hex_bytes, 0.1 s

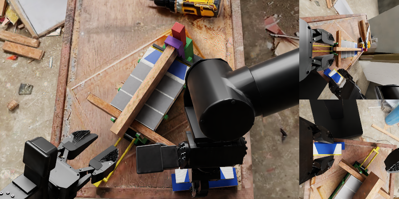R -33 787 100, -19 98 -2, -7 0 100, 50. L -220 687 149, 42 66 63, 84 -1 -55, 40. Camera 849, -16 93 33, 99 17 0

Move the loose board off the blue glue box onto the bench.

7F682B79B80389783393985F7F88A68107D481183B
